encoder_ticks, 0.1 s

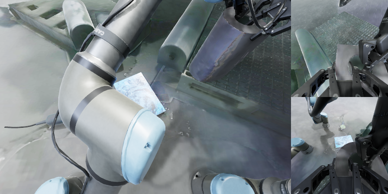R joints -100 -101 -61 -123 123 -125, 486 -373 462, -11 60 -79, 95 31 10, 47. L joints -125 -129 -29 -81 79 29, 586 -345 473, 30 -48 -82, -91 -39 -11, 48. Camera 72 2 745, 49 -3 -87, -2 -100 2
908,903,1353,648,3448,627,47,621,580,1722,1128,2948,2384,48

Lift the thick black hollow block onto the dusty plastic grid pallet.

907,899,1358,649,3449,626,8,622,576,1730,1134,2947,2384,7
